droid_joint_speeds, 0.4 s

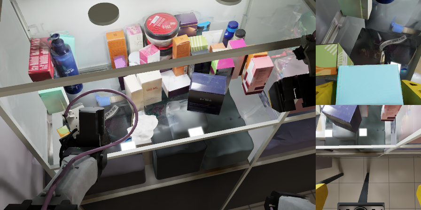R joints -21 63 91 -91 -10 -18, 194 -274 313, 48 -1 -88, -2 -100 0, 94. L joints -13 76 32 -4 -22 -23, 333 214 81, 69 22 -69, 31 -95 0, 66. Camera -101 97 820, 55 -12 -83, -22 -98 0

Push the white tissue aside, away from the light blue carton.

[0.00, 0.00, 0.00, 0.00, 0.00, 0.00, 0.00, -0.14, -0.32, 0.05, -0.44, -0.11, -0.18, 0.26]
